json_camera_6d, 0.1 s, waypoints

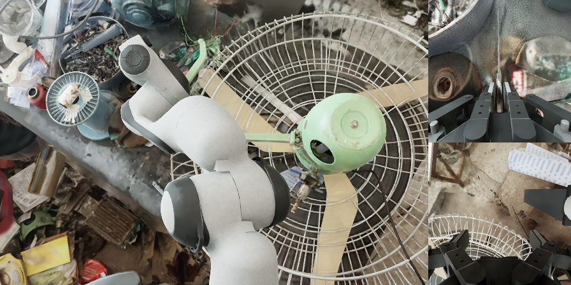R 659 110 724, 16 20 97, -3 98 -20, 85. L -174 -196 1230, 0 -4 100, 85 -52 -2, 13. Camera 1140, -15 -22 -96
{"right": {"position": [0.659, 0.110, 0.724], "rotation": [0.986, -0.001, -0.167, -0.033, 0.979, -0.200], "gripper": 0.085}, "left": {"position": [-0.174, -0.196, 1.230], "rotation": [-0.524, -0.851, -0.034, 0.852, -0.524, -0.021], "gripper": 0.013}}

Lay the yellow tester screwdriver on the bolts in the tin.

{"right": {"position": [0.659, 0.110, 0.724], "rotation": [0.986, -0.001, -0.167, -0.033, 0.979, -0.200], "gripper": 0.085}, "left": {"position": [-0.174, -0.197, 1.230], "rotation": [-0.522, -0.852, -0.036, 0.853, -0.522, -0.019], "gripper": 0.000}}
